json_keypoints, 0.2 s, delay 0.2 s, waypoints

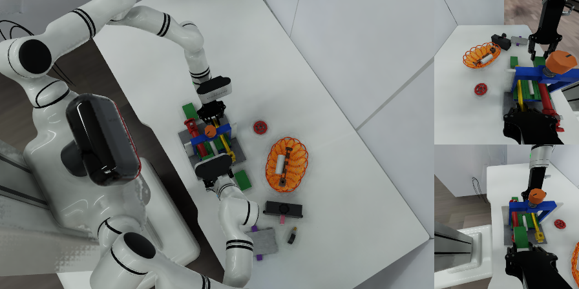R 259 -79 91, 5 50 -87, 99 -11 -1, 36. L 343 69 56, -5 -50 -86, -100 9 0, 12. Camera 144 -314 1347, 13 24 -96, 87 -49 -1
{"right": {"points": [253.1, -139.2, 194.5, 231.8, -76.2, 90.8, 287.1, -82.5, 90.5]}, "left": {"points": [349.4, 129.1, 159.5, 327.5, 70.5, 55.8, 359.3, 67.6, 55.7]}}

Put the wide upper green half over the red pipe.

{"right": {"points": [252.6, -124.9, 192.6, 250.2, -64.7, 88.4, 270.1, -67.1, 88.5]}, "left": {"points": [349.9, 128.6, 157.4, 333.1, 69.2, 54.0, 353.0, 67.5, 53.7]}}
